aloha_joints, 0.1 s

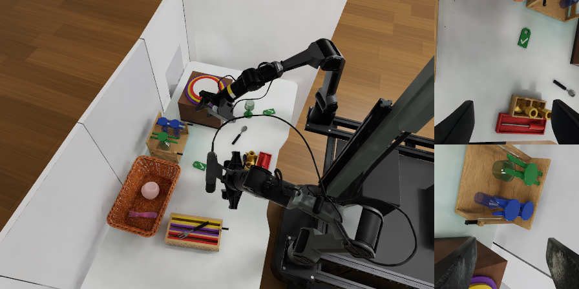R joints 29 103 -78 -11 23 -75, 453 -65 231, 68 26 -69, 63 28 73, 55. L joints -11 70 -64 -15 60 -22, 289 204 285, 39 -32 -87, 21 -88 42, 64. Camera 206 568 1107, 15 -50 -85, -96 -29 0
[-0.197, 1.227, -1.118, -0.260, 1.052, -0.383, 0.64, 0.502, 1.792, -1.355, -0.197, 0.403, -1.312, 0.55]

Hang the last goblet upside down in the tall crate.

[-0.292, 1.309, -1.215, -0.322, 1.057, -0.566, 0.64, 0.474, 1.727, -1.274, -0.097, 0.354, -1.260, 0.55]
